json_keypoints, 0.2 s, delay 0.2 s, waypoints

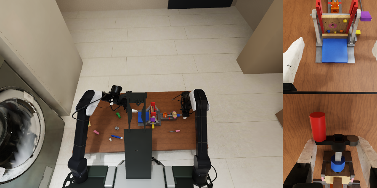R 402 -342 326, 4 -5 -100, -100 0 -4, 55. L 398 30 495, 0 -89 -46, -100 0 0, 100. Camera -175 -26 1455, 57 1 -82, 0 -100 -2
{"right": {"points": [397.1, -335.9, 445.8, 439.2, -342.1, 327.5, 364.3, -341.9, 324.6]}, "left": {"points": [397.3, 135.9, 550.3, 337.5, 29.5, 494.5, 458.0, 29.8, 494.8]}}

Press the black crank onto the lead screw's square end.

{"right": {"points": [397.4, -329.7, 445.9, 418.1, -334.9, 326.7, 384.7, -334.9, 325.5]}, "left": {"points": [397.6, 135.2, 550.9, 337.0, 29.3, 494.7, 458.0, 29.4, 494.2]}}
